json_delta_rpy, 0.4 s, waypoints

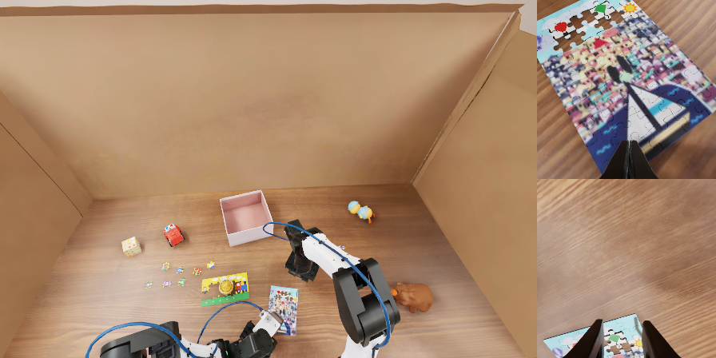R 302 -153 57, 0 1 -100, -52 -85 -1, 25. L 151 -41 16, 51 -51 -69, -71 -70 -1, 2. Camera -47 -32 909, 70 -3 -72, -6 -100 -1

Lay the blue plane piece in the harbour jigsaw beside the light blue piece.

{"right": {"position": {"x": 59.9, "y": -121.9, "z": -0.8}, "rotation": {"roll": -0.6, "pitch": 0.4, "yaw": -34.3}, "grip": 0.27}, "left": {"position": {"x": -1.0, "y": 0.8, "z": -1.8}, "rotation": {"roll": 1.3, "pitch": 0.5, "yaw": 0.0}, "grip": 0.03}}
